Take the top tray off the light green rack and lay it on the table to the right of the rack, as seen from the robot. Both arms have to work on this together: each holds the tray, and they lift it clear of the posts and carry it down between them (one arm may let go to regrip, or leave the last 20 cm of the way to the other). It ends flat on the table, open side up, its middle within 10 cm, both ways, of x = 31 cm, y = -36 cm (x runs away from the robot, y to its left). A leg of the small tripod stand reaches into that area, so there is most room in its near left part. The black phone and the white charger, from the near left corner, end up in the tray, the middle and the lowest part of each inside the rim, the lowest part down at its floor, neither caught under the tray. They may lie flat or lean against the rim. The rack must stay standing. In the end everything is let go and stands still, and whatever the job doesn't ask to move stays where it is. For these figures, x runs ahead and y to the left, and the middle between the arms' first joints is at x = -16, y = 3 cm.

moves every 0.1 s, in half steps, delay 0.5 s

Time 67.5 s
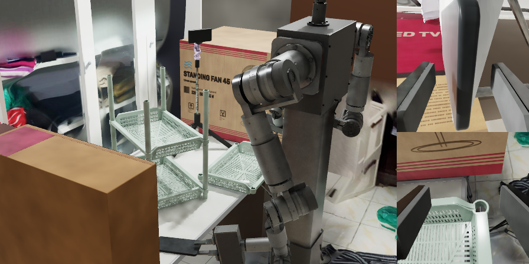C522 R600726798525566571585519452045e658686725 L497765625404521520521598497035e557686561

L502500499500500500491
L500500500500500500493
L500500500500500500495
L500500500500500500495
L500480500
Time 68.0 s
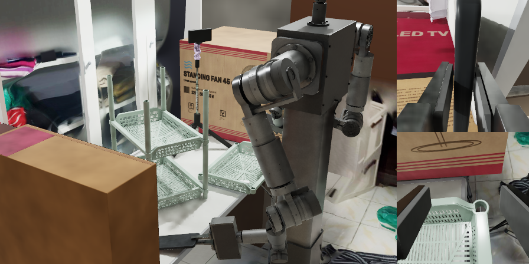C522 R600726798525566571585519452045e658686725 L494757625404521520521598496010e557685554

L500460500
L506458513498516501492
L514462529496532500492
L515464531494538499492
L515464531494538499492
L514462529494538499492
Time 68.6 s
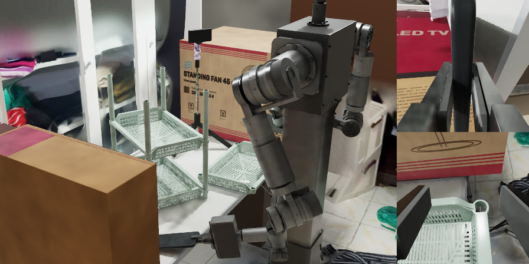C522 R600726798525566571585519452045e658686725 L494754625404522519521598496010e557684551

L515462531494538499492e467472433
L514462529493538500492e470470439
L515464526493536500492
L513462532494538499492
L512462530494538499492
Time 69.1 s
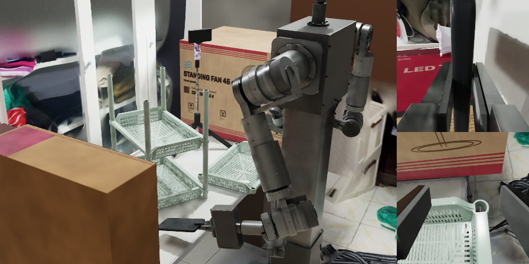C522 R600726798525566571585519452045e658686725 L498744634416525548520597485010e549679534

L511460531496536500492e451470460
L512462533496536500492e458470465
L510462530494536499492
L511462531493538500492
L509460532494538502492
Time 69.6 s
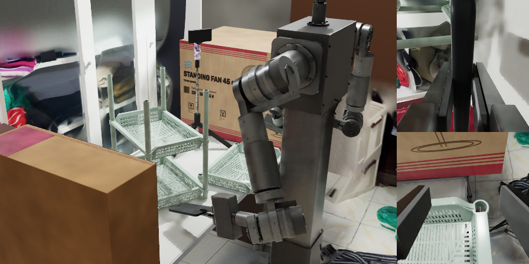C522 R600726798525566571585519452045e658686725 L503735643438530572515595474010e536672521

L510460534496538500492e443474489
L510460534496536500492e449476495
L507460533496534500492
L509458537496538500492
L508458535496538500492
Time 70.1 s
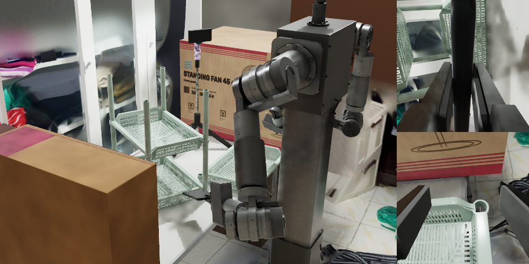C522 R600726798525566571585519452045e658686725 L508725652467535588505593465010e521665515

L506458534496536500492e441486523
L507458536496536500492e448492531
L510458538497536499492
L500456540498536504492
L500472526500520500492
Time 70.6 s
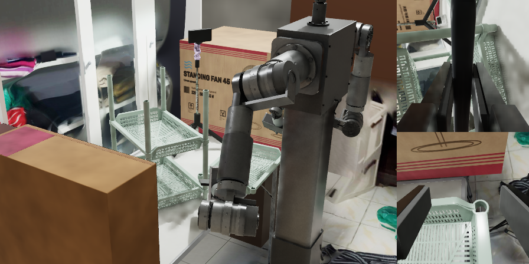C522 R600726798525566571585519452045e658686725 L513716661499540592494591460010e504659517

L490486514
hold
hold
hold
hold
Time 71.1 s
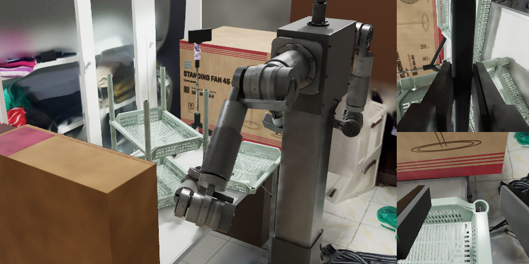C522 R600726798525566571585519452045e658686725 L516707668526544586482590460010e493657524

L503508508498502501492e498506511
L507528529497506502492e504528536
L513548561497514502492e514554570
L524558589497518499492e522570605
L535550610499522498492e526572629
L547534617501526497492e524562641
L554516613501524494492e522546638
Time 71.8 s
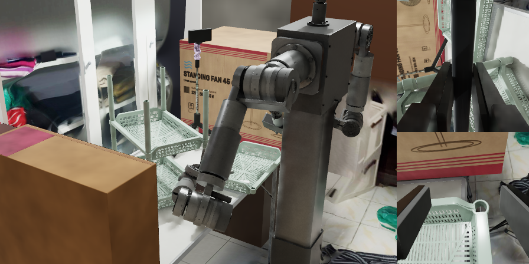C522 R600726798525566571585519452045e658686725 L517711670528545585480589459010e493661530

L551502593501520494492e518530617
L533492562501514497492e514516577
L511492528e504506533
L501496509
hold
